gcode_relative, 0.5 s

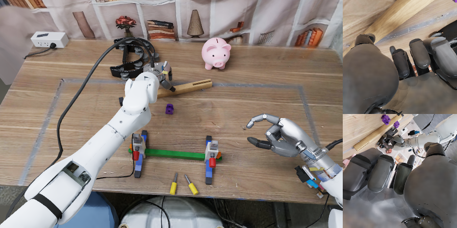R 418 -212 211, 6 96 -26, -100 6 -2, 27, tips -37 -146 233, -36 -182 233, -9 -140 134, 11 -142 126, 27 -153 114. L 710 18 59, 9 -25 -96, 96 28 2, 41, tips -43 144 229, -42 193 229, -13 148 138, 9 151 137, 24 157 119. Camera 111 -3 786, 53 2 -85, 3 -100 0

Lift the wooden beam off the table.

T1 G91 G1 X0.0 Y0.0 Z0.0 A0.0 B0.0 C0.0 S29.9
T2 G91 G1 X1.2 Y-6.4 Z-29.2 A-0.1 B0.4 C0.4 S43.1
